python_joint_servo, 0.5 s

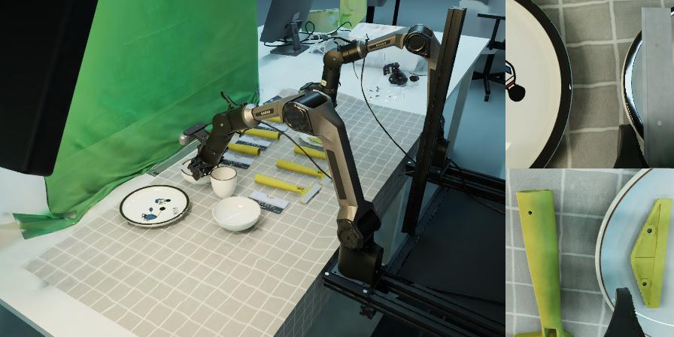R joints 12 102 -72 1 56 3, 336 -207 86, 4 8 -100, 13 -99 -8, 44. L joints -6 114 -82 4 32 -5, 496 248 64, 49 -3 -87, -6 -100 0, 35. Camera -250 1087 746, 48 -71 -52, -83 -56 0
right.servo_j([0.204, 1.783, -1.252, 0.015, 0.977, 0.051])
right.gripper.move(0.044)
left.servo_j([-0.113, 1.996, -1.438, 0.068, 0.553, -0.089])
left.gripper.move(0.035)

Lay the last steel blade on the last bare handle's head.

left.servo_j([-0.113, 1.993, -1.442, 0.067, 0.560, -0.088])
left.gripper.move(0.010)
